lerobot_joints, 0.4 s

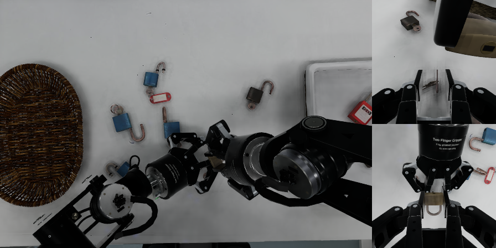R joints 82 -16 -20 83 34 -15 -31, 313 -37 123, 0 34 -94, 86 47 17, 29. L joints -22 2 -35 -63 -20 6 8, 341 -42 20, 43 -71 -56, -85 -52 0, 33. Camera 311 5 703, 12 2 -99, 1 -100 -2
{"right_j1.pos": 82.3, "right_j2.pos": -15.7, "right_j3.pos": -20.2, "right_j4.pos": 82.9, "right_j5.pos": 34.3, "right_j6.pos": -15.3, "right_j7.pos": -31.4, "right_grip.pos": 33, "left_j1.pos": -21.8, "left_j2.pos": 2.0, "left_j3.pos": -35.0, "left_j4.pos": -62.6, "left_j5.pos": -19.6, "left_j6.pos": 5.6, "left_j7.pos": 7.7, "left_grip.pos": 38}

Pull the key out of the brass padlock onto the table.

{"right_j1.pos": 83.0, "right_j2.pos": -23.3, "right_j3.pos": -23.8, "right_j4.pos": 78.3, "right_j5.pos": 32.1, "right_j6.pos": -8.4, "right_j7.pos": -36.6, "right_grip.pos": 0, "left_j1.pos": -14.3, "left_j2.pos": 13.5, "left_j3.pos": -36.1, "left_j4.pos": -80.9, "left_j5.pos": -17.6, "left_j6.pos": 2.6, "left_j7.pos": 3.9, "left_grip.pos": 31}
